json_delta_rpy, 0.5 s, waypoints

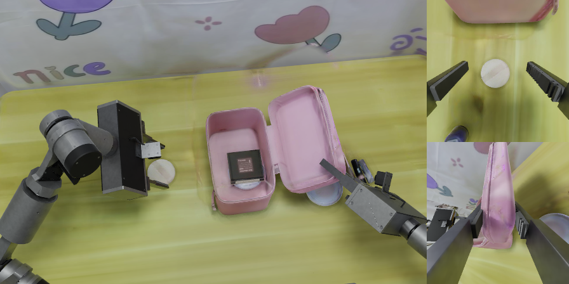R 321 -235 139, 77 51 -39, 1 -61 -79, 30. L 379 79 66, 1 -43 -90, -100 0 0, 76. Camera 49 13 1178, 31 -4 -95, -11 -99 0

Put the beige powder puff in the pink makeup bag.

{"right": {"position": {"x": 0.0, "y": 0.0, "z": 0.1}, "grip": 0.00}, "left": {"position": {"x": 4.0, "y": 4.9, "z": -49.2}, "rotation": {"roll": -0.3, "pitch": 0.2, "yaw": 0.1}}}
